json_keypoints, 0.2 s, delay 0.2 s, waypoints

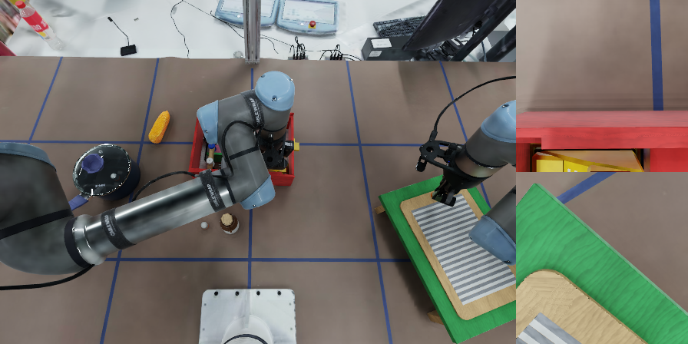R 367 -524 155, -13 -22 -97, 86 -51 0, 20. L 498 -58 103, 0 0 -100, 5 100 0, 52. Camera 188 -20 788, 36 -1 -93, 0 -100 1
{"right": {"points": [382.5, -497.8, 270.9, 349.7, -513.7, 154.8, 384.0, -534.1, 154.8]}, "left": {"points": [498.8, -58.5, 223.5, 500.3, -22.2, 103.6, 496.5, -94.3, 103.4]}}

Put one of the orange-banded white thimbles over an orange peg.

{"right": {"points": [382.6, -497.7, 270.5, 358.0, -519.0, 154.6, 375.4, -529.1, 154.5]}, "left": {"points": [517.5, -58.3, 248.5, 520.3, -22.0, 128.5, 516.5, -94.5, 128.5]}}
